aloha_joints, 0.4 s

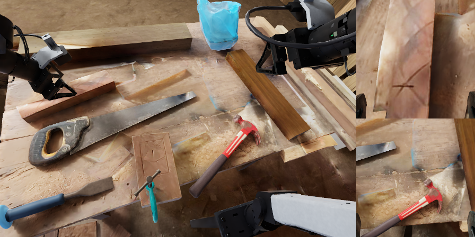R joints -12 77 99 -85 -5 -11, 274 -322 320, 46 0 -89, 1 -100 0, 98. L joints -2 133 113 -56 32 58, 502 179 90, 20 -53 -82, -90 -42 5, 94. Camera 53 1 567, 46 -24 -85, -26 -96 13
[-0.027, 2.315, 1.975, -0.976, 0.556, 1.020, 0.96, -0.205, 1.348, 1.723, -1.481, -0.094, -0.193, 1.00]

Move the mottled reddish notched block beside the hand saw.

[-0.017, 2.392, 2.119, -1.051, 0.606, 1.127, 0.96, -0.205, 1.348, 1.723, -1.481, -0.094, -0.193, 1.00]
